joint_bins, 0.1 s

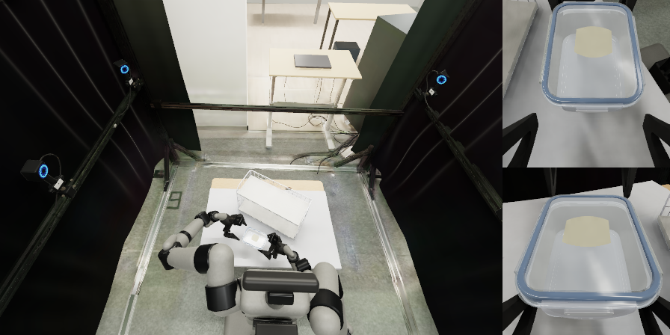R joints 38 32 -12 -126 -11 2 -48, 309 15 87, 35 87 -36, 93 -37 1, 82. L joints -25 52 -47 -84 9 -25 -70, 358 134 118, -28 -71 -64, -93 37 0, 89. Camera -111 67 1291, 62 2 -79, 4 -100 0

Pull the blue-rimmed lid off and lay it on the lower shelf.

128 128 128 128 128 128 128 152 128 128 127 126 127 129 130 253
